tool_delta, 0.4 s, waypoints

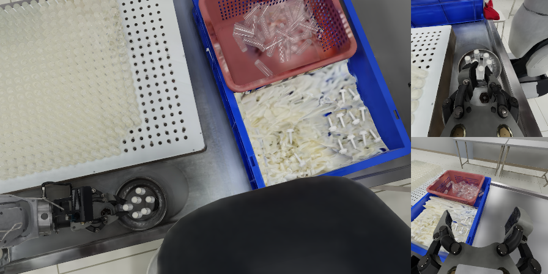R 428 685 263, -54 25 80, 83 -1 56, 121. L -186 886 -3, 93 35 12, 13 0 -99, 13. Camera 936, 0 98 18, 100 0 0

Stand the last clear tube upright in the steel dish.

L498499501500500500487
